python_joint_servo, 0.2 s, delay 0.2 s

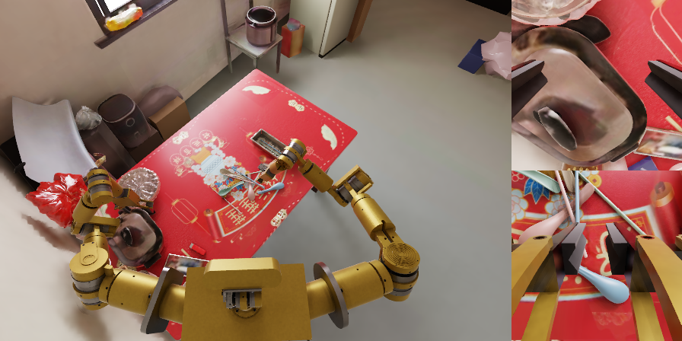R joints -29 82 50 -73 35 97 -1, 534 -67 87, 32 21 -92, 78 -62 13, 21. L joints 33 48 -64 -115 -77 136 -68, 353 491 124, 3 0 -100, 0 -100 0, 91. Camera -86 -33 1300, 48 0 -88, -3 -100 -1
right.servo_j([-0.513, 1.426, 0.872, -1.280, 0.606, 1.686, -0.012])
right.gripper.move(0.021)
left.servo_j([0.577, 0.845, -1.114, -2.009, -1.351, 2.365, -1.194])
left.gripper.move(0.091)

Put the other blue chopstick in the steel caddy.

right.servo_j([-0.540, 1.467, 0.836, -1.273, 0.575, 1.680, 0.009])
right.gripper.move(0.022)
